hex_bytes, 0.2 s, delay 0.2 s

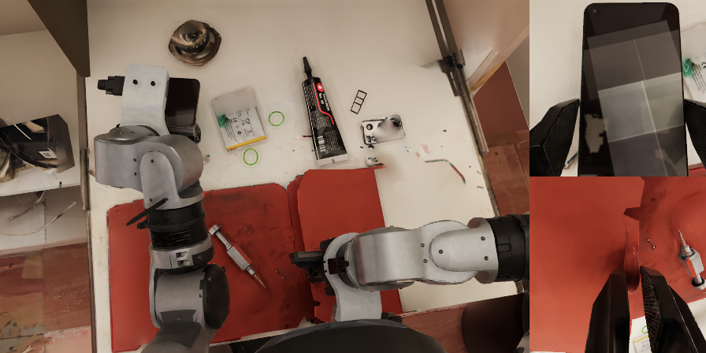R 64 633 83, -32 95 5, -94 -31 -11, 9. L -132 624 275, 6 83 56, 100 -2 -8, 73. Camera 688, 0 95 31, 100 0 0

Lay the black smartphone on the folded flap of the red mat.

800800800800800800FFF80F8EB7D07027ED9739B9
